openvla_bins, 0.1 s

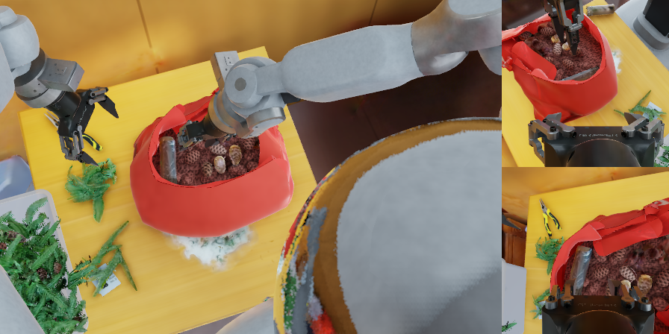R -109 -40 1172, -39 26 88, 88 -16 44, 51. L -264 -47 1136, 34 44 83, -29 89 -35, 100. Camera 1289, 0 -37 -93

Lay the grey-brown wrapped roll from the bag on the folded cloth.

126 128 128 127 130 135 121 128 128 128 128 128 128 252
